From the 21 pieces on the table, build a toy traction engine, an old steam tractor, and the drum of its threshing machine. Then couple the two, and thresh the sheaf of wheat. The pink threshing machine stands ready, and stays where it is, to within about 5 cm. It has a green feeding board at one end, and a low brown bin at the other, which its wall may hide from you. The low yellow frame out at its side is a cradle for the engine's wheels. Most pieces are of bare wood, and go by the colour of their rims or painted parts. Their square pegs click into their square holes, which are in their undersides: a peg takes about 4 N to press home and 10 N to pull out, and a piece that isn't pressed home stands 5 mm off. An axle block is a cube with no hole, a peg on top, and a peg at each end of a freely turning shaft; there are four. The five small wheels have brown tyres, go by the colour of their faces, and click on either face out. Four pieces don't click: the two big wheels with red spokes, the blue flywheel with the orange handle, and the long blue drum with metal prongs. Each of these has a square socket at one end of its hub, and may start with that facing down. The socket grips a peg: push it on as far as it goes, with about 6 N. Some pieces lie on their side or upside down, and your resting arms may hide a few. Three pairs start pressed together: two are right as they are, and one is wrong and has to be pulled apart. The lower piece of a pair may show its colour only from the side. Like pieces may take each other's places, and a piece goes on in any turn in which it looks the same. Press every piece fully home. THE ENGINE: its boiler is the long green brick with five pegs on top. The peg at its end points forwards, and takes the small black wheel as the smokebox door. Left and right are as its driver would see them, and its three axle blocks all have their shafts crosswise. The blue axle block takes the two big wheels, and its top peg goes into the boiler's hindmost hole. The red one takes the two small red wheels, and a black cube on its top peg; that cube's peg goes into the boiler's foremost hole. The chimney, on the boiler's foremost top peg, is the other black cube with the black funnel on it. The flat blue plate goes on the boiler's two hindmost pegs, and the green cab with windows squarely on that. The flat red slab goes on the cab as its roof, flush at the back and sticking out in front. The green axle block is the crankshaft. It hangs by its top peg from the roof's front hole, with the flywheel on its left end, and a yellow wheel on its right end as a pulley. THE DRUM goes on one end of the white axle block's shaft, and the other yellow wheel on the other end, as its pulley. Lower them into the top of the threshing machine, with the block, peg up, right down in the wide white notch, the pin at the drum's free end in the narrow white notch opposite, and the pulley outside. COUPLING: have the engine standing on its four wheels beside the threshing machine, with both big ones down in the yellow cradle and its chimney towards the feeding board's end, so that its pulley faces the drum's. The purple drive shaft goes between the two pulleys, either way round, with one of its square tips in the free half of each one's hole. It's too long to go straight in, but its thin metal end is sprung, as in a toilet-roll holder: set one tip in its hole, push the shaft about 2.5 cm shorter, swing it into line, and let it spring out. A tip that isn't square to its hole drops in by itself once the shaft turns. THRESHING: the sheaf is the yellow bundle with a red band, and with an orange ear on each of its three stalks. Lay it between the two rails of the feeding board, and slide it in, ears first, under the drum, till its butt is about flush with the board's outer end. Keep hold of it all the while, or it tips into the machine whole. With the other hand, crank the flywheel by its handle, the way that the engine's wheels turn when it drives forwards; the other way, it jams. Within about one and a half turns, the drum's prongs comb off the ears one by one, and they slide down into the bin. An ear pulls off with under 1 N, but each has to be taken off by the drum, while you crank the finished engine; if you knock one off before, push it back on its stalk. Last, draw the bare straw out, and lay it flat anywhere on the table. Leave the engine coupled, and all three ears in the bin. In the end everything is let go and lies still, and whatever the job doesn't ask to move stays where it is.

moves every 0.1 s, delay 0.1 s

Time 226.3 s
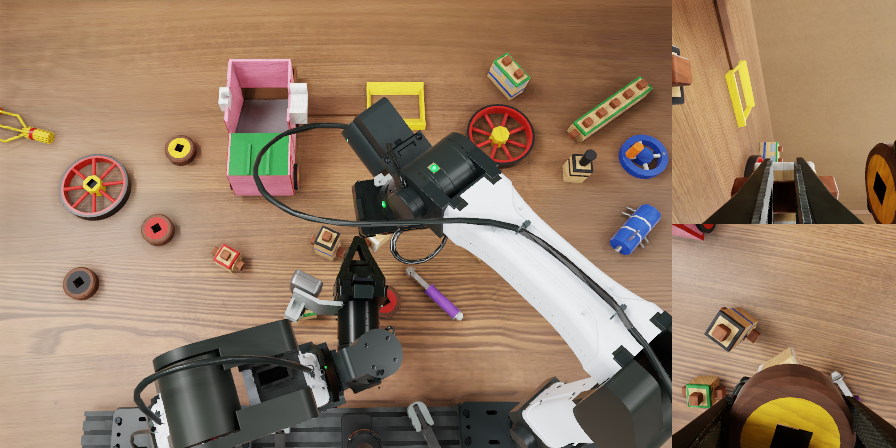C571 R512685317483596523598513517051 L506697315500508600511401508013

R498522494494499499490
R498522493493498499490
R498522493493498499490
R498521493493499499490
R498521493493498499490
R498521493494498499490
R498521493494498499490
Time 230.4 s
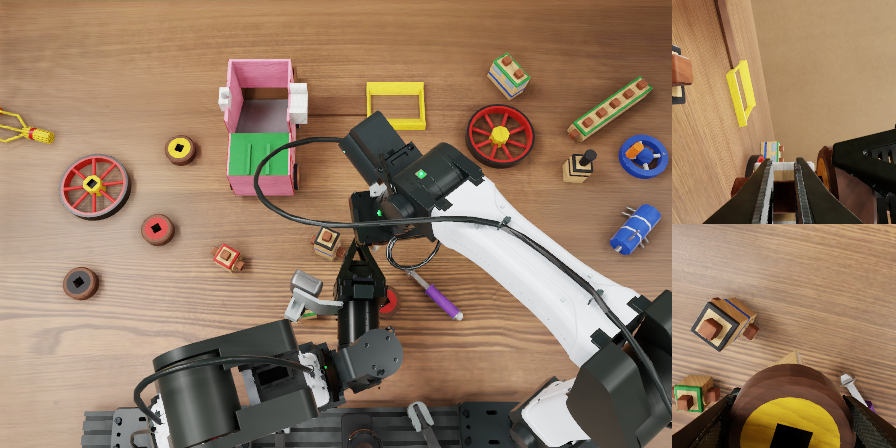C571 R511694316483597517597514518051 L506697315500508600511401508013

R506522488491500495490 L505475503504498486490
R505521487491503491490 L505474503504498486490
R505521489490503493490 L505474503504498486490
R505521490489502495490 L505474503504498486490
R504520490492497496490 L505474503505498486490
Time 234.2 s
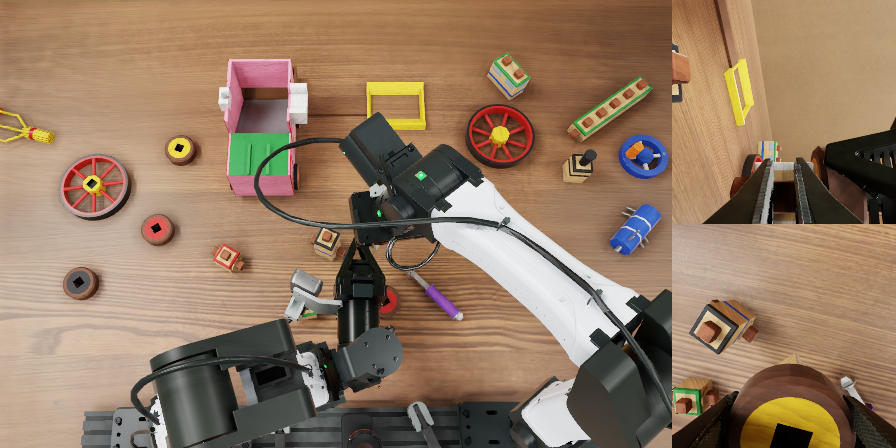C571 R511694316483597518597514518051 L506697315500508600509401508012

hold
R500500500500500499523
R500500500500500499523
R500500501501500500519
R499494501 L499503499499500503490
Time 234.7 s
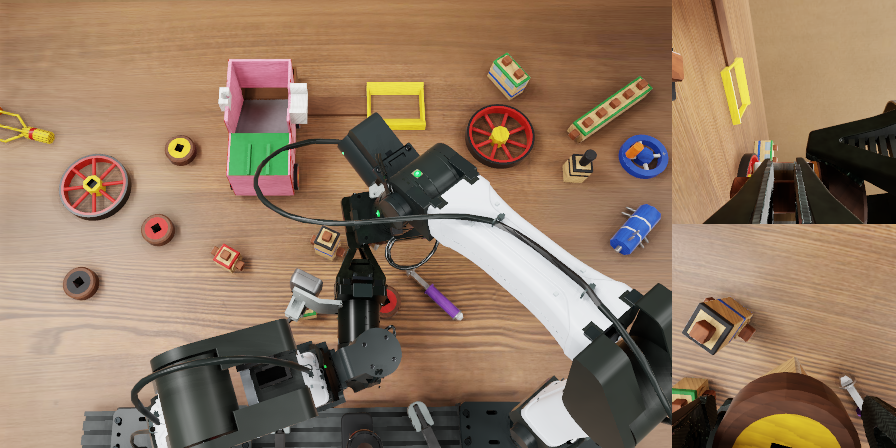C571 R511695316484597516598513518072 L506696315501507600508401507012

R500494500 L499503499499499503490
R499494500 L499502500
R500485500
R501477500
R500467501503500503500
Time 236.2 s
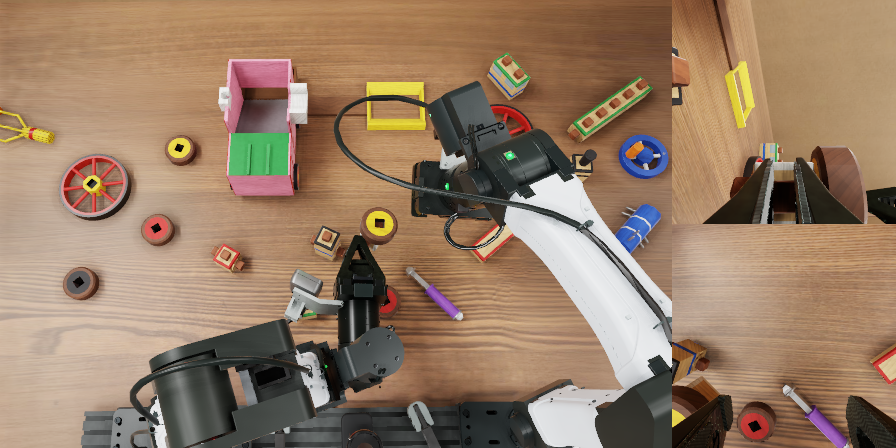C571 R531687324484595528599517498058 L506697315499508600512401508012

R536499512510510503500 L525483531495504501490
R528497509508507502500 L522485526496505499490
R528498506508507502500 L519487527494506500490
R532499507509508502500 L516487531492506503490
R538500506510510502500 L516480537491506502490
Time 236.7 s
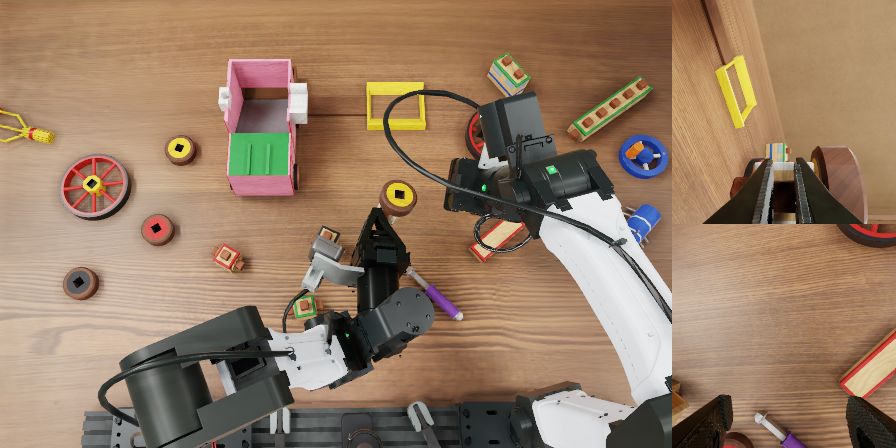C571 R544690327487592537597520486058 L513692325499516599520403516012

R528498505508507501500 L515482529494506499490
R528499502508507501500 L509483527492507499490
R532501502509509500500 L501487528488507502490
R539503501510511500500 L497482533487506502490
R526500501508507500500 L503482524492505497490
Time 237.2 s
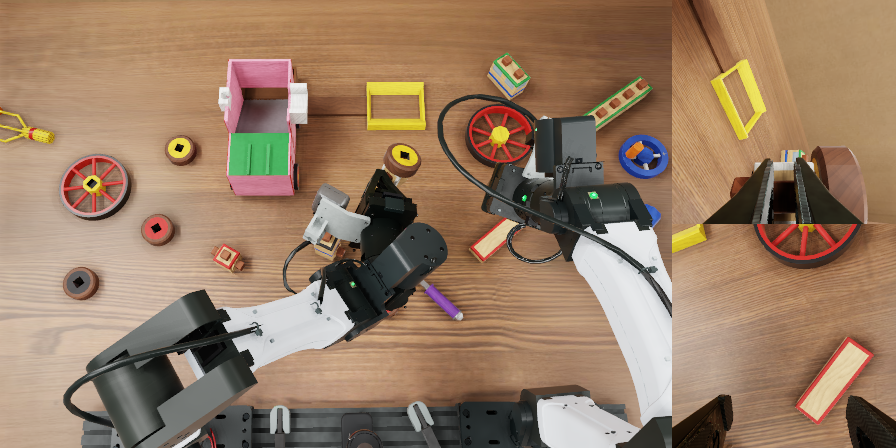C571 R559693328493588547594522473058 L513687338499531595529409530012

R527501499508507499500 L500486519491506497490
R531502498509508499500 L493493516488506499490
R539504495510511498500 L485490521486504499490
R526501497507507499500 L493488516491504496490
R524502495507507498500 L493489511491504495490
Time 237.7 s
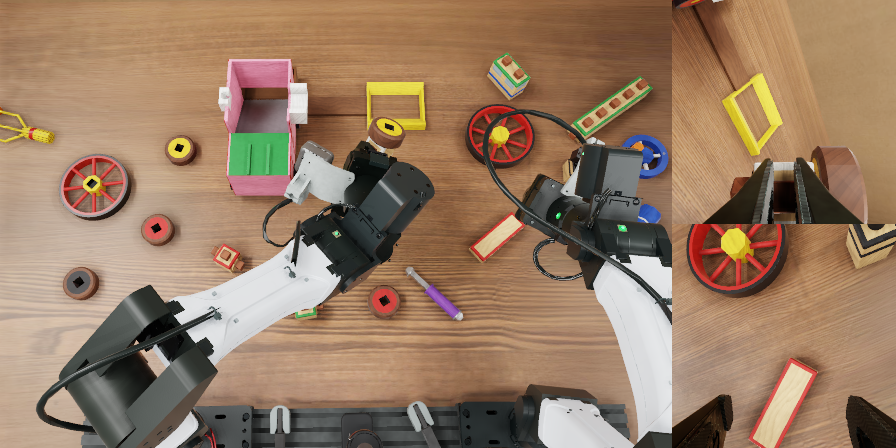C571 R573697326501584555589524461058 L507684346499546589532416544012

R529503494509508498500 L488495507488504497490
R537506489509511497500 L480495509485503497490
R537508487509512496500 L479493508486502495490
R535508485509511496500 L480494505486502493490
R534509484508511496500 L481497502485502493490
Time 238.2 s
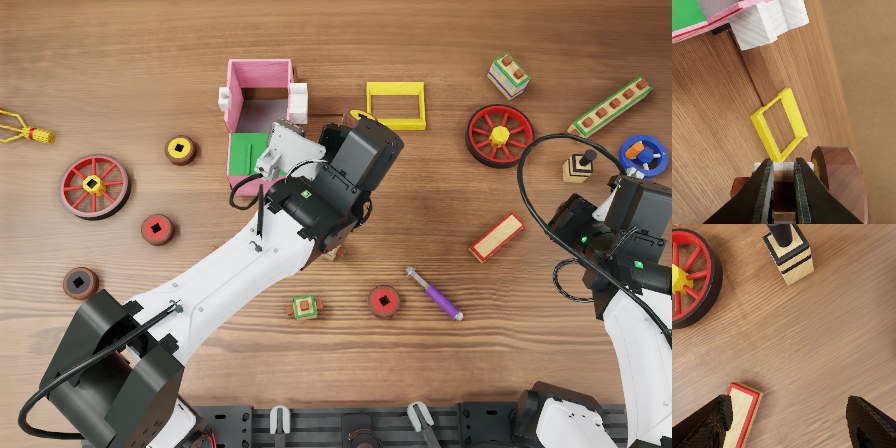C571 R587702321514578561582525449058 L497684348498563578533427560012

R534509483508511495500 L482499499485502492490
R532510482508511494500 L482500496485501491490
R531511480508511494500 L483500494486501491490
R530515486507510494500 L483501492485500490490
R530520492505509495500 L483502490485499490490
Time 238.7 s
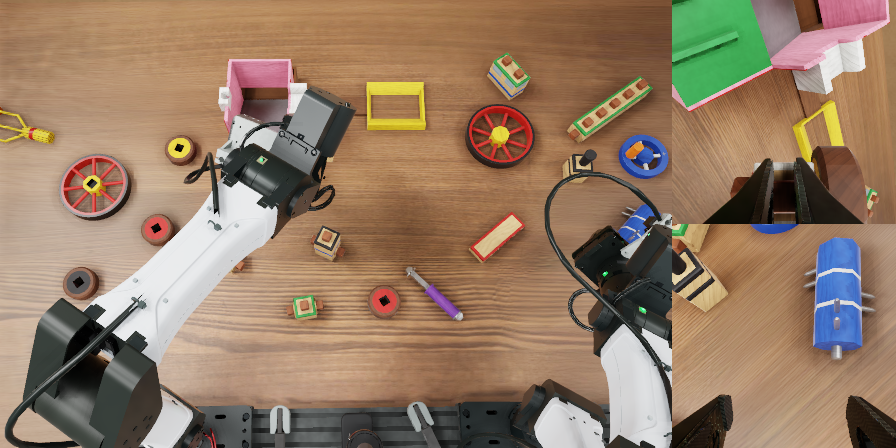C571 R601709313531570564573526437058 L486686345498580561529442576012

R525523495503508496500 L486502491486499490490
R513517495500504499500 L485503487485498488490
R506507497 L482505483483497486490
R504498501 L481507479481495485490
R503497502 L484506478481495483490
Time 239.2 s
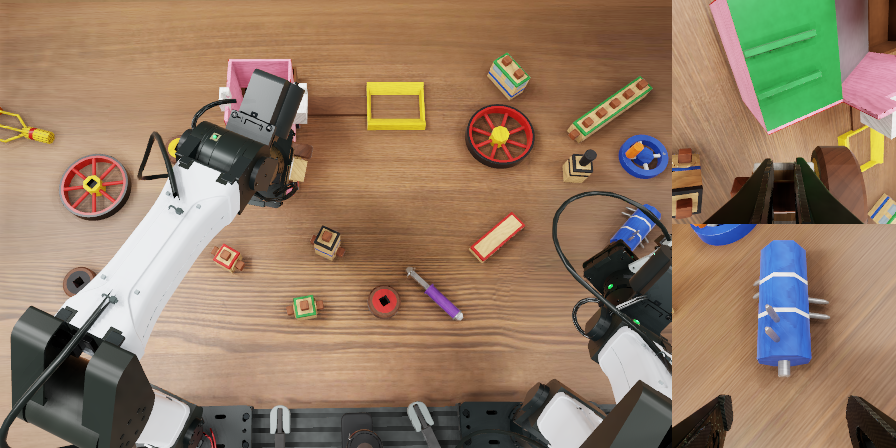C571 R608716310538567563568526432058 L474689337502592539519461590012

R503496502 L489506478481494482490
R503496502 L491507477481493481490
R503497502 L494507477482493481490
R502497502 L496508477482492480490
R501499502 L498510477482491480490
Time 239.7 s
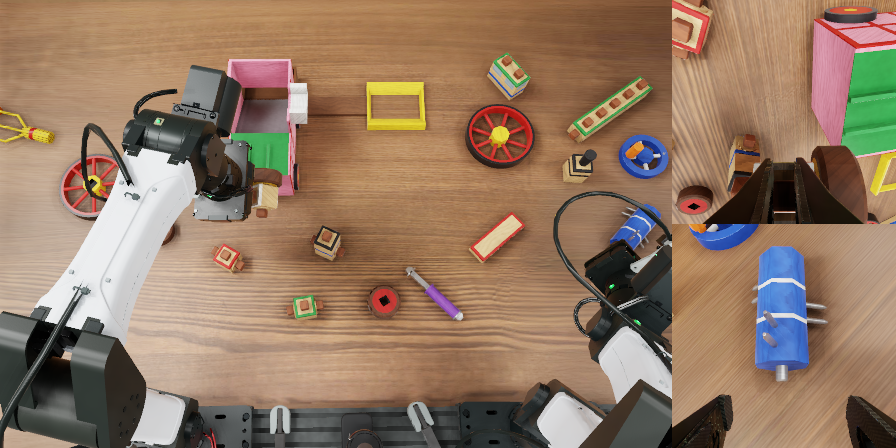C571 R609715310539567564568526432058 L465692327514598514504485599012

R500499502 L499512475481490480490
L500515474480489479490
R500498501 L501519472479488479490
L503520474479488478490
L504520474478487478490
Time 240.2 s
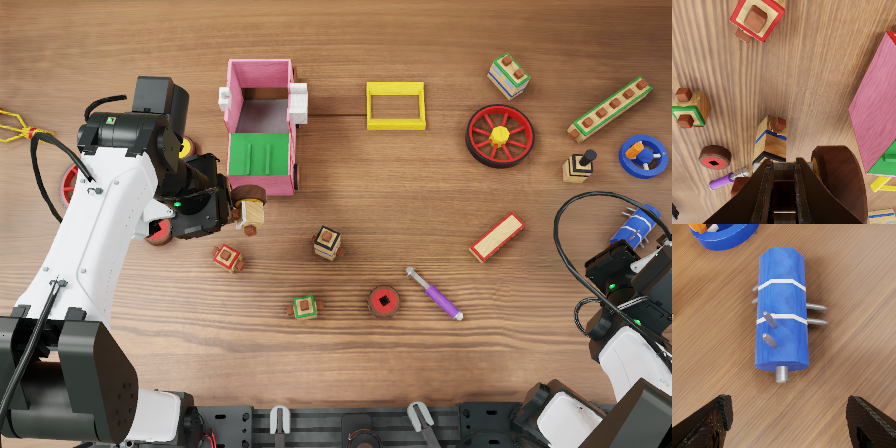C571 R609715311539566564569526432058 L461694319533595499488505599012

R501498501 L506519476479486477490
R501498501 L507518477480486477490
R501498501 L508517478481485477490
L508517479481484477490
R501498501 L509516480482484477490
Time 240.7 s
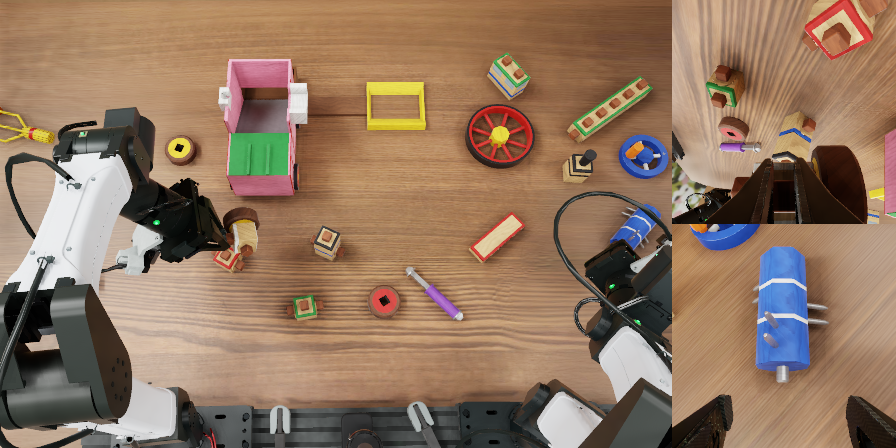C571 R609715311539566564569526432058 L459699311553584487475530592012

R501498501 L509514482484485478490
L510511485487487481490
L510509489489489484490
L509509491491490485490
R501498501 L508510491491490486490
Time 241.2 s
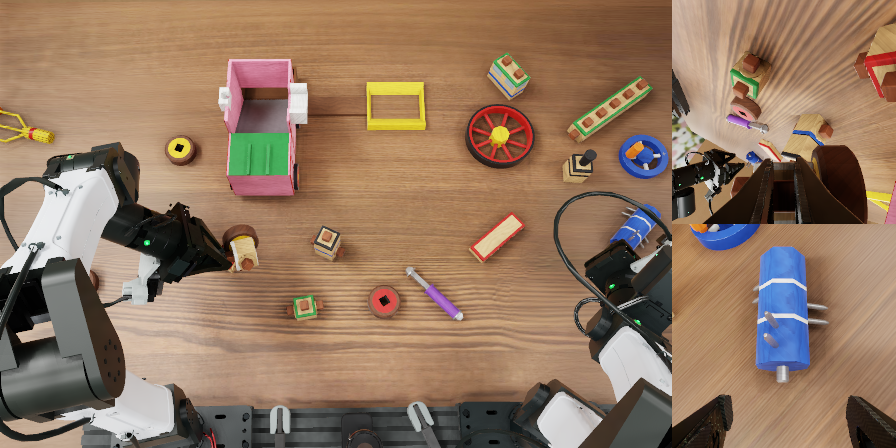C571 R609715311538566564569526432058 L460703305568572485469547583012

R501498501 L507510491491490487490
L507509491491490487490
L507507493492491488490
L507505494493493490490
L507504496495495492490
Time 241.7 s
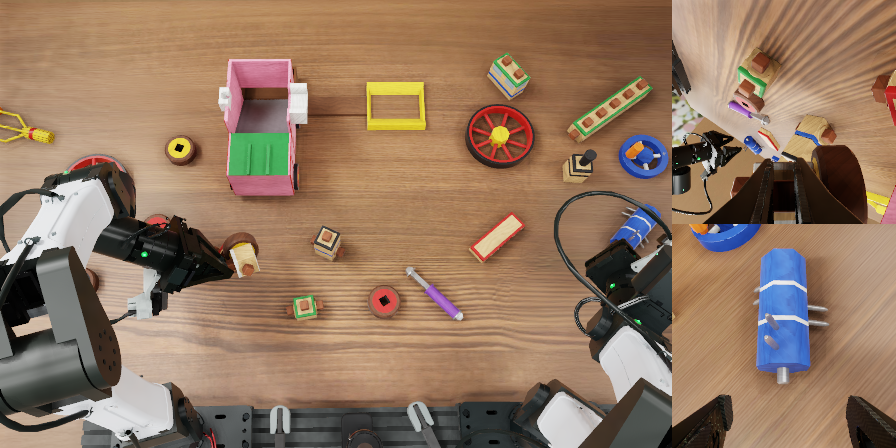C571 R609715311539566564569526432058 L461705303575565487466554577012

L506504497495495493490
L506504496495496493490
L506504496495496493490
L505502497496497495490
L503500499499498497490
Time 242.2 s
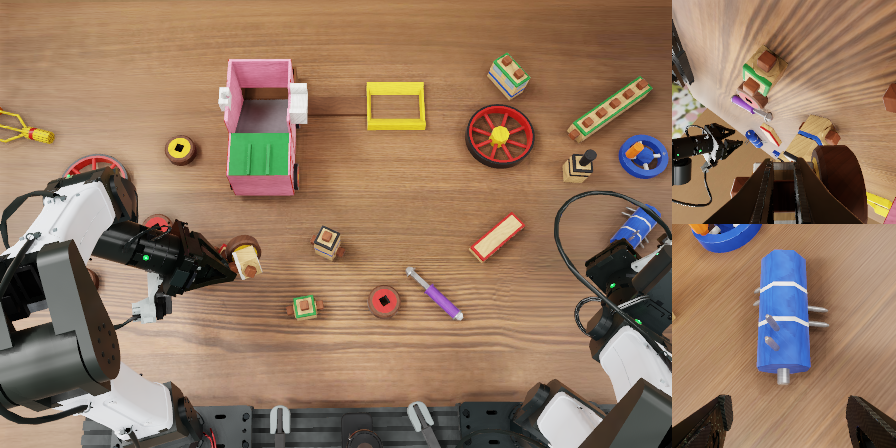C571 R609715311539566564569526432058 L462706302578561487467558574012

hold
hold
hold
hold
hold
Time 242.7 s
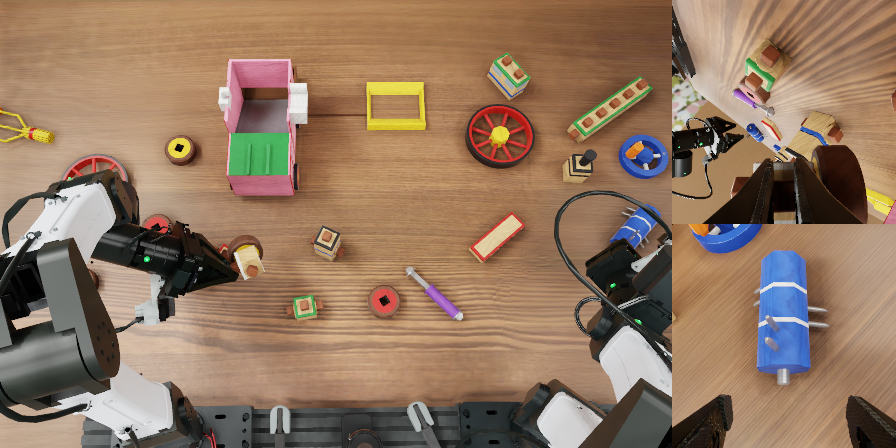C571 R609715311539566564569526432058 L462706302580559488467559573012

R501504504
R503507508
R504511510
R504514510
R504514510
R504514511
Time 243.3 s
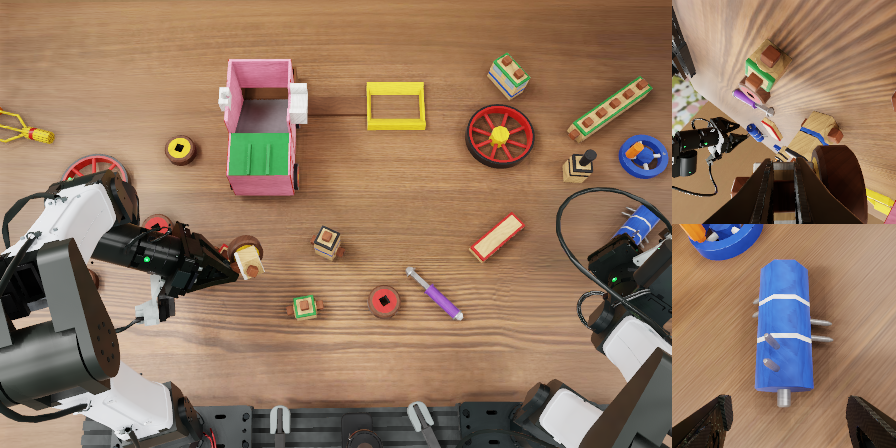C571 R611717314539565565569526432058 L462706302580559488467559573012

R503514511
R502514509
R500513507
R499510504
R499509504
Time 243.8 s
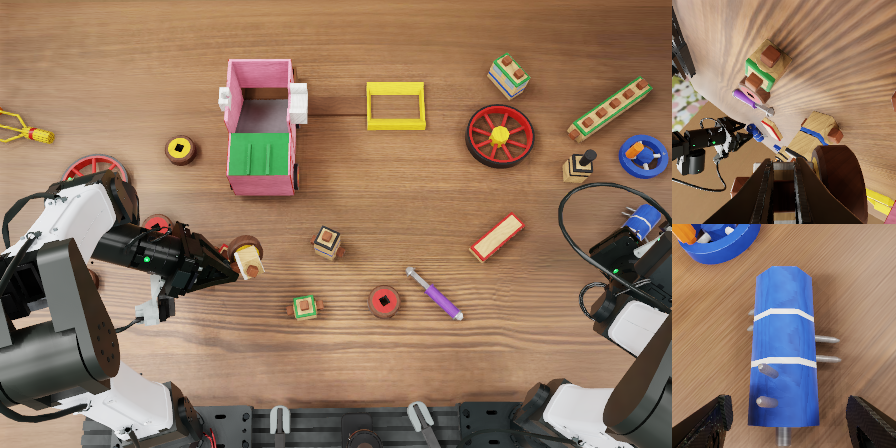C571 R614721318539565565569526432058 L462706302580559488467559573012

R499509505
R500511506
R499511506
R498509504
R497507502
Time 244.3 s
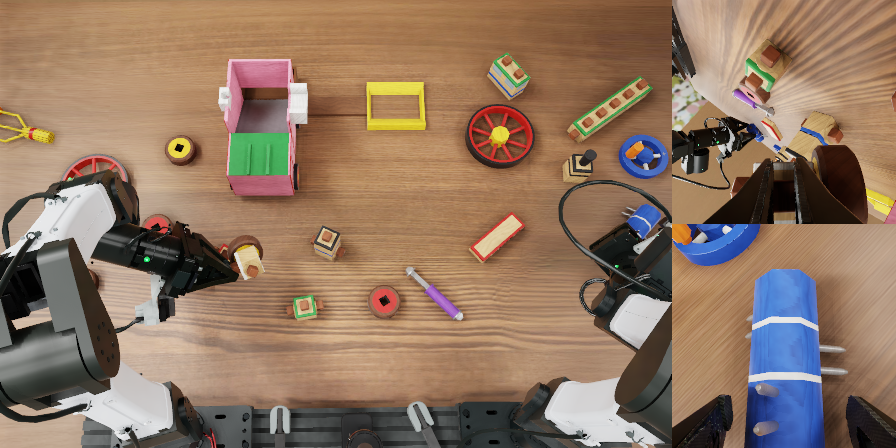C571 R615722320539565565569526433058 L462706302580559488467559573012

R498506500
R497506500
R498505499
R499503499
R500502498
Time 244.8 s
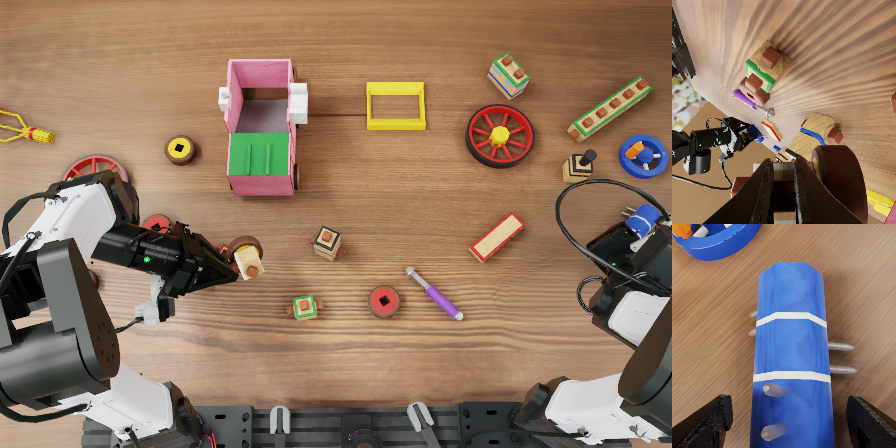C571 R614724320538566565569526433058 L462706302579560487467559573012

R500502499
R499502499
R499502499
hold
R499501499501500501460
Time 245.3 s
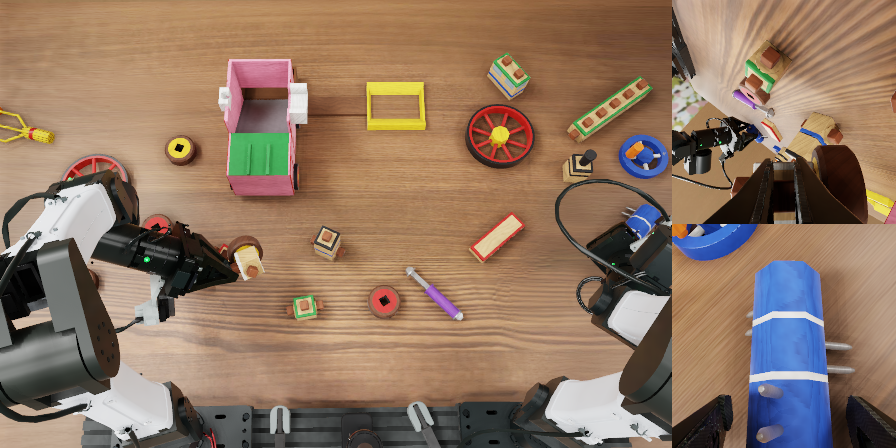C571 R614724320539566564569526432058 L462706302579560487467559573012

R499501499501500501460
R499502498500500501463
R498502498500500501467
R498502498500500501467
R498502498500500501467
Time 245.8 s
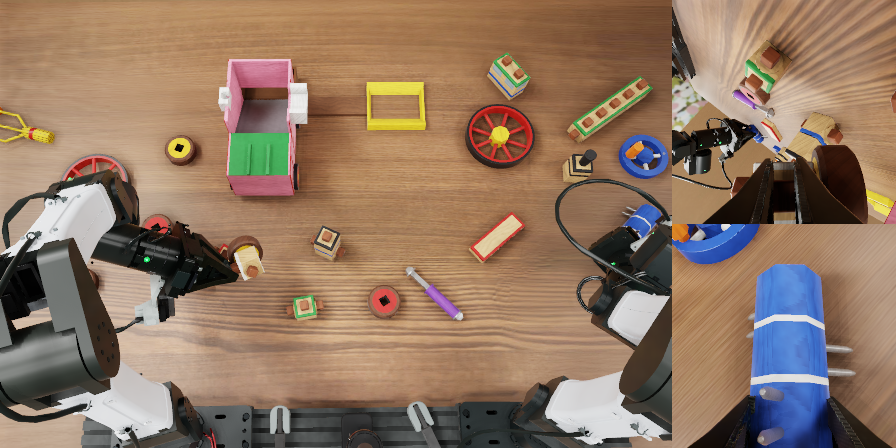C571 R615724321539565565568526432033 L462706302579560487467559573012

R498502498
R498502498
R498502498
R499502498
R499502498
R499502499
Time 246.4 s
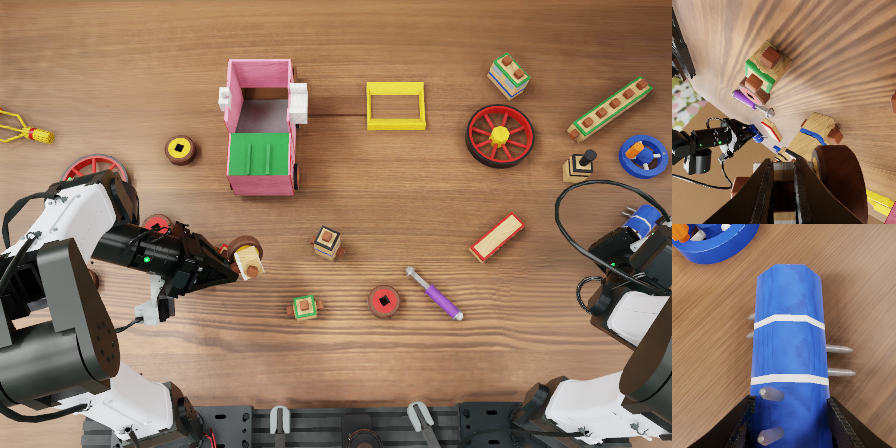C571 R615724320539565565568526432033 L462706302579560487467559573013

R499502499
R499501499
R499501499
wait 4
R500491500
R500482502
R499464513501498500490
R499449526503497499490
R490436537504493498490
R483425547507491498490
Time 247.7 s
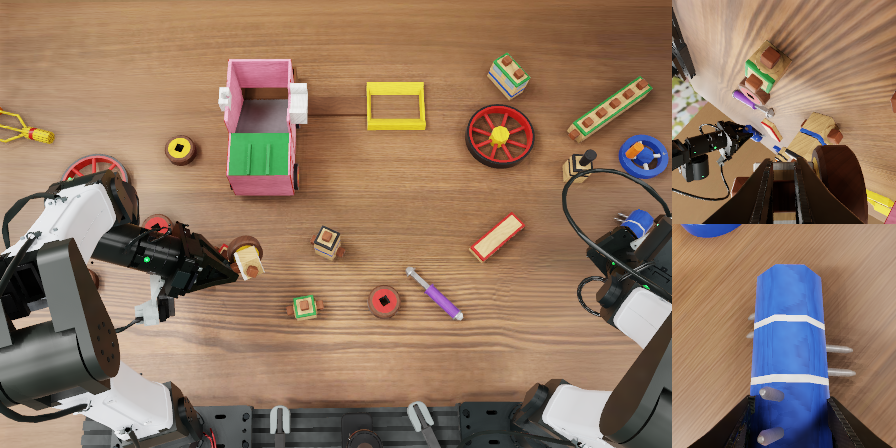C571 R610720319532574559568525431033 L462706302579560487467559573013

R491436540510494496490
R483440535509494497490
R471443529505492500490
R459436531505490500490
R458429533507490499490
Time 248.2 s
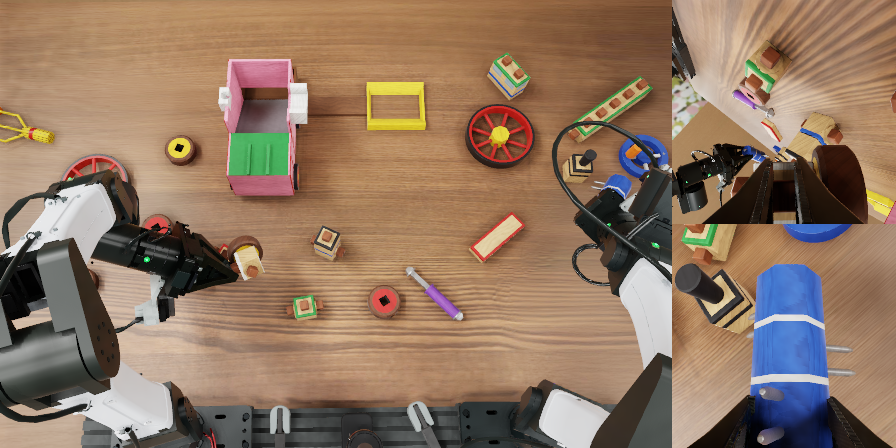C571 R597706328519579559575527440034 L462706302579560487467559573013

R461436525507492499490
R466445519507493499490
R469450515506495499490
R482457514507497498490
R481457513508497498490
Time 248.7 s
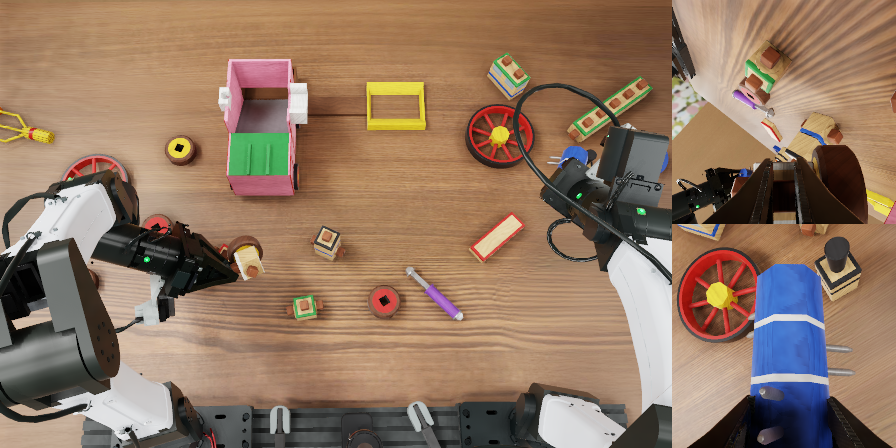C571 R578693332506582557582529450034 L462706302579560487467559573013

R476457508506496498490
R467454508506493499490
R478457511508496498490
R478459508508496498490
R474460503505495499490
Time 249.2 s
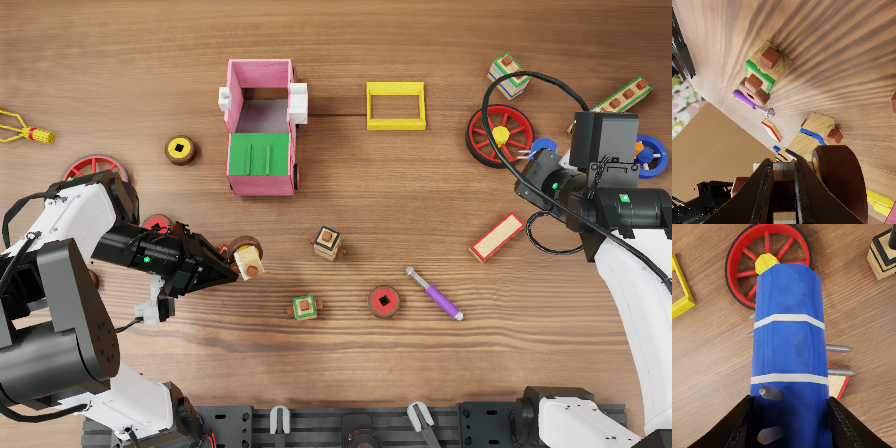C571 R566687331499584554585529457034 L462706302579560487467559573013

R467458501505493499490
R478460507508496499490
R477463504507496499490
R474465498505495499490
R466463496504493499490
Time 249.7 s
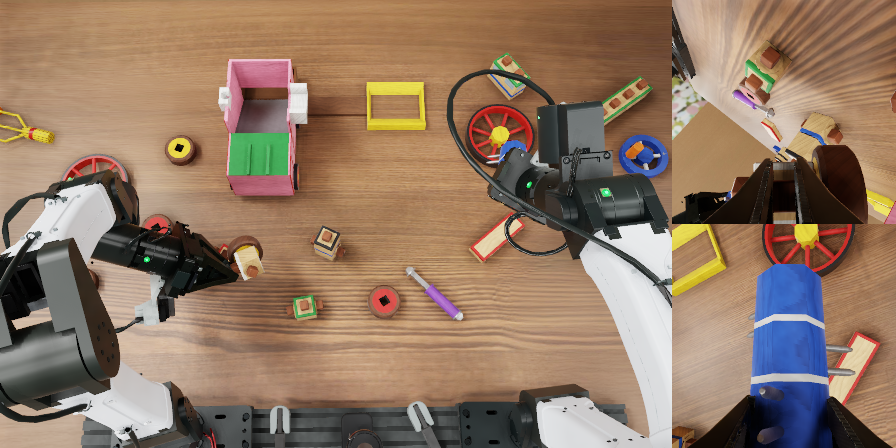C571 R554681327492587548589528464034 L462706302579560487467559573013

R477466502506496500490
R477468501506496500490
R473471496504495499490
R465471492503492499490
R476473499505495499490
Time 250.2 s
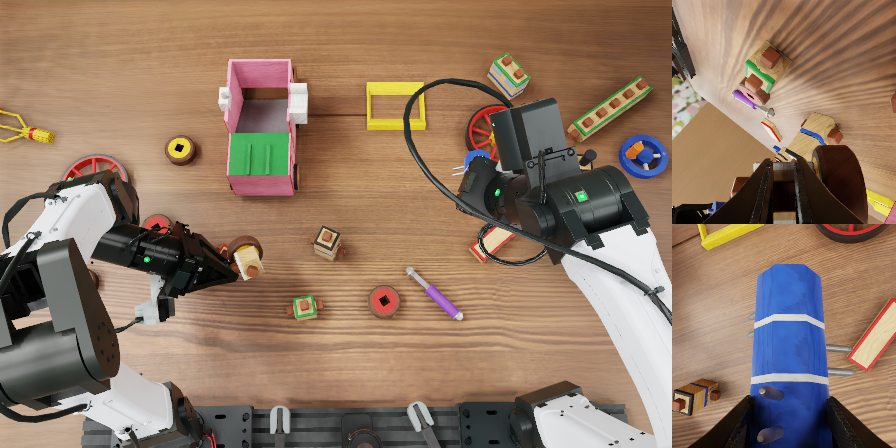C571 R541676321486589543592527473034 L462706302579560487467559573013

R477475498504495499490
R474476493503494498490
R466475489502492499490
R476477496504495500490
R476478495504495500490
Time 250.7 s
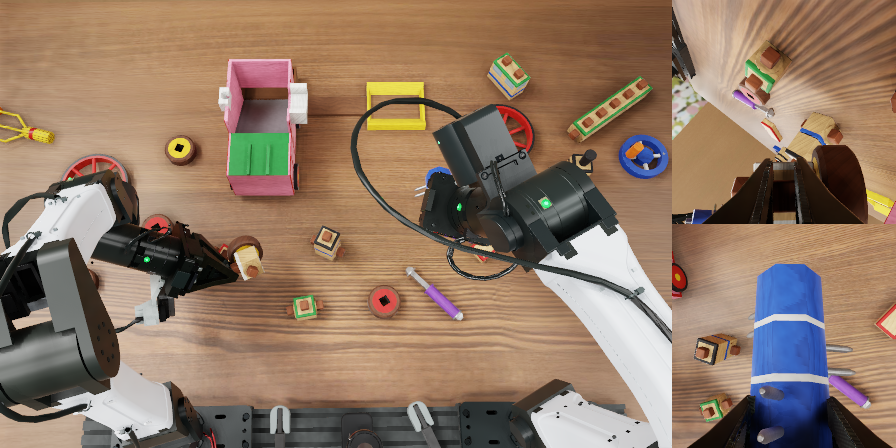C571 R529672313483592535596524483034 L462706302579560487467559573013

R473480490503493499490
R466479485503491499490
R476480493504495499490
R476482492504495499490
R474484489504493498490
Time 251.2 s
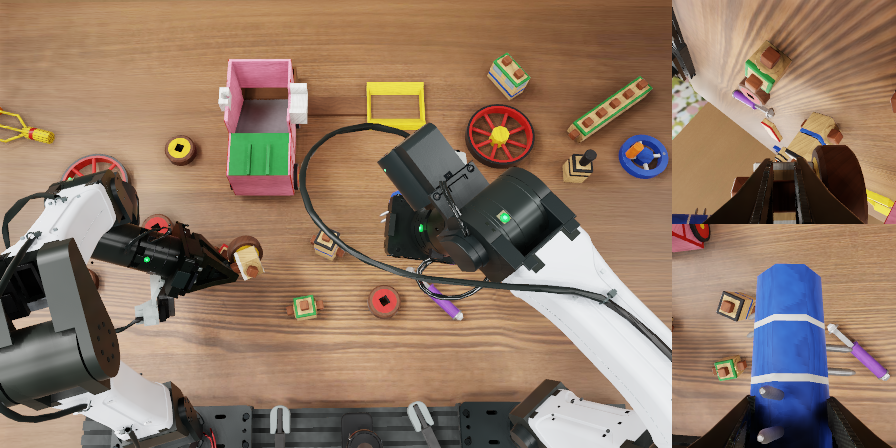C571 R519671305482594528598521493034 L462706302579560487467559573013

R467484483503491498490
R476484492504494500490
R476486491505494500490
R474488487504493499490
R467490480503490498490
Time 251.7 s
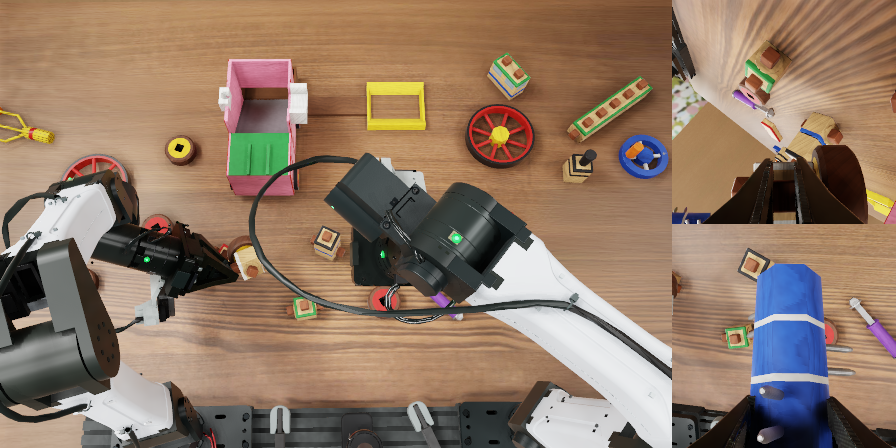C571 R509671296483596521599517505034 L462706302579560487467559573013

R475490490504494499490
R476492490505494500490
R473493487505493499490
R468496481504491498490
R475494489505494500490
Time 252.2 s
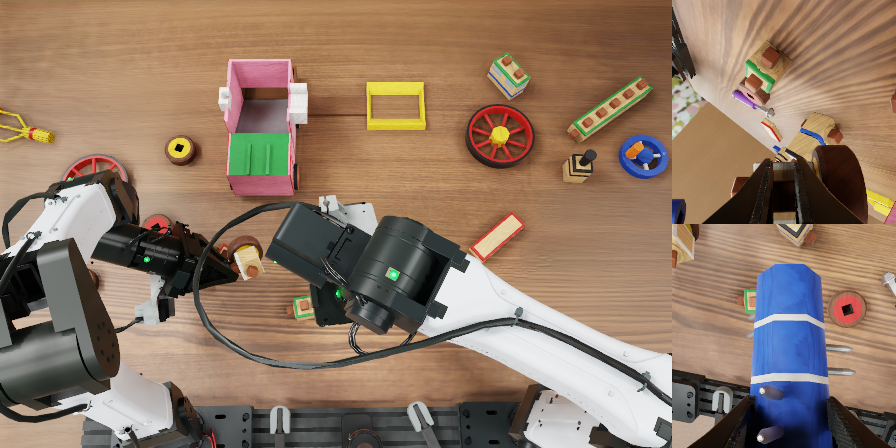C571 R499673286486598516598511518034 L462706302579560487467559573013

R475497491505494500490
R472499489505493500490
R466504484505491499490
R474501490505494501490
R473504496506494502490
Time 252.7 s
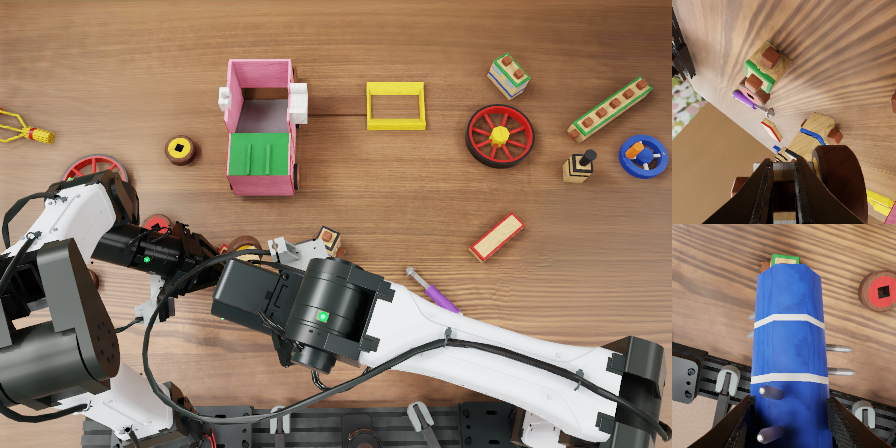C571 R490679276491599512596505529033 L462706302579560487467559573013

R469508499506493503490
R466515497506492501490
R473510498505493500490
R479505508505495502490
R481501517506497504490
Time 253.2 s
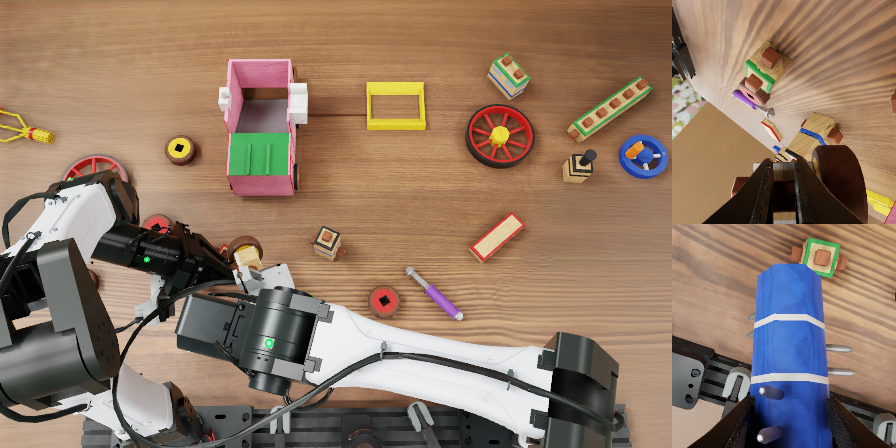C571 R482688272494599511594501535033 L462706302579560487467559573013

R481500520506497505490
R485501519505497503490
R487500520505498503490
R488499518505498503490
R488498517505498503490
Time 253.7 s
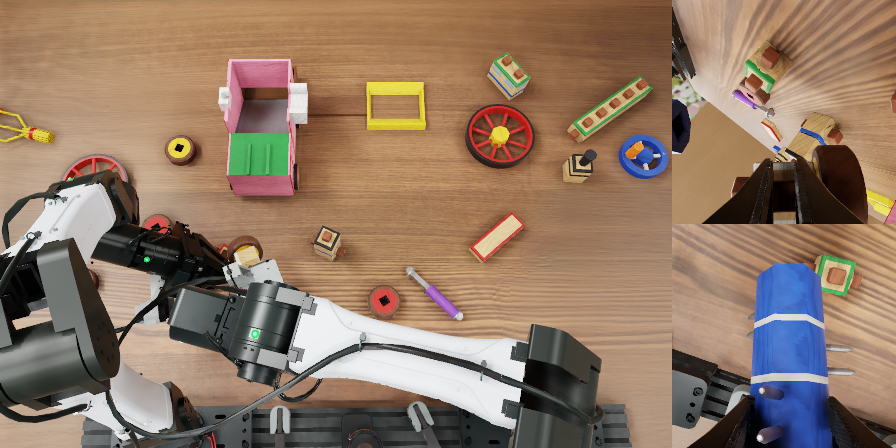C571 R479692275493599511593502537034 L462706302579560487467559573013

R488498516505498503490
R488498516505498503490
R488498516505498503490
R489496514505498503490
R490494513505499503490
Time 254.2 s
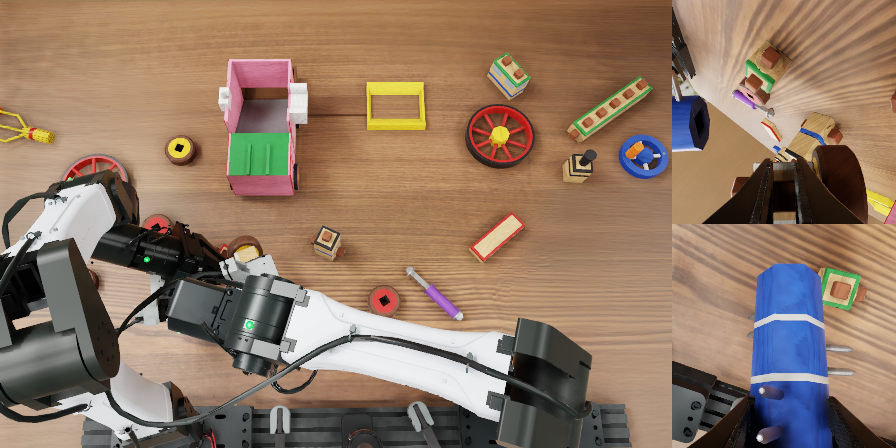C571 R478694277494599511592502538034 L462706302579560487467559573013

R491492512505499504490
R491492512505499504490
R491491512505499504490
R492492511505499503490
R493492510504499503490
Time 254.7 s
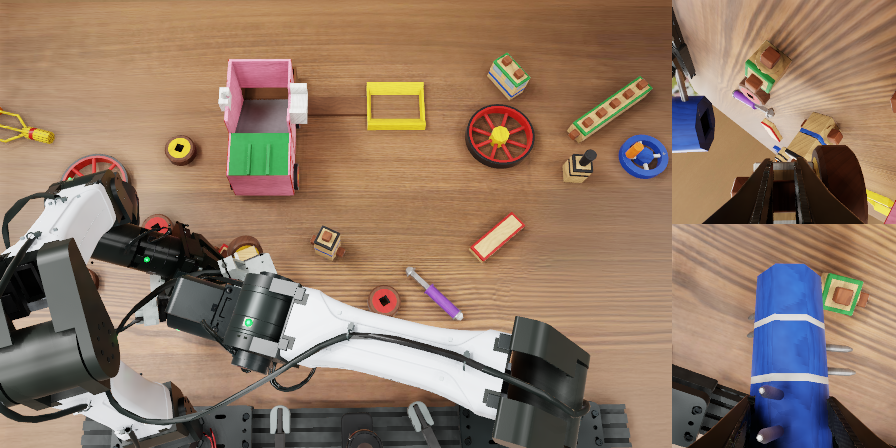C571 R477695278493599512592502539034 L462706302579560487467559573013

R494493507504499502490
R496495505
R497497502
R499499500
hold
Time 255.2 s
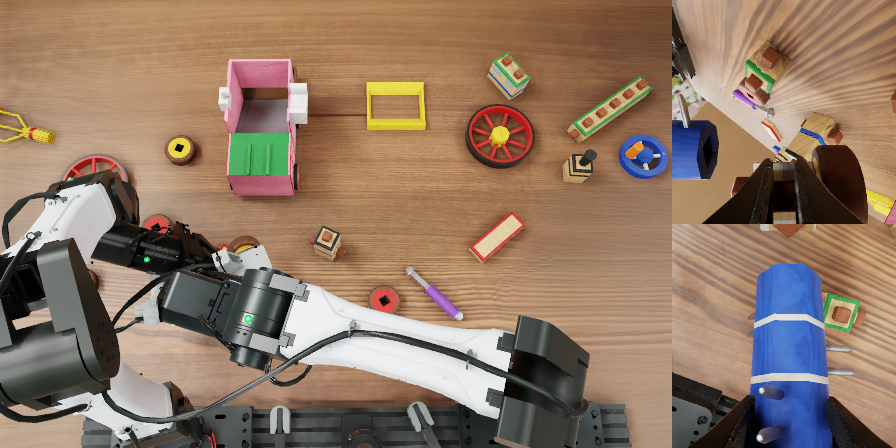C571 R475693281490598516592503540034 L462706302579560487467559573013

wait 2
R499497503
R498492508499498499490
R497488511
R498487513499497499490
R498492508
